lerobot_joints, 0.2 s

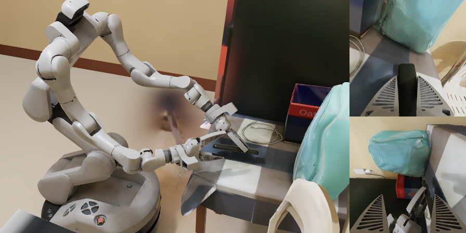R joints -36 5 23 -74 72 -59 9, 699 -64 138, 78 63 -1, 0 -1 -100, 119. L joints 24 2 14 -77 -51 39 28, 779 47 62, 80 -23 -56, 7 -89 46, 49. Base. Camera 997 -1459 1252, -29 77 -56, 94 35 0
{"right_j1.pos": -36.0, "right_j2.pos": 5.2, "right_j3.pos": 23.0, "right_j4.pos": -74.5, "right_j5.pos": 71.7, "right_j6.pos": -59.4, "right_j7.pos": 8.9, "right_grip.pos": 99, "left_j1.pos": 23.7, "left_j2.pos": 2.0, "left_j3.pos": 14.5, "left_j4.pos": -77.4, "left_j5.pos": -51.5, "left_j6.pos": 38.6, "left_j7.pos": 28.4, "left_grip.pos": 41, "forward.pos": 0.0, "left.pos": 0.0, "turn_left.pos": 0.0}

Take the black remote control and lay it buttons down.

{"right_j1.pos": -36.8, "right_j2.pos": 3.2, "right_j3.pos": 21.6, "right_j4.pos": -74.8, "right_j5.pos": 75.3, "right_j6.pos": -58.5, "right_j7.pos": 7.9, "right_grip.pos": 100, "left_j1.pos": 21.4, "left_j2.pos": 0.9, "left_j3.pos": 18.2, "left_j4.pos": -75.4, "left_j5.pos": -47.8, "left_j6.pos": 39.5, "left_j7.pos": 32.7, "left_grip.pos": 7, "forward.pos": 0.0, "left.pos": 0.0, "turn_left.pos": 0.0}
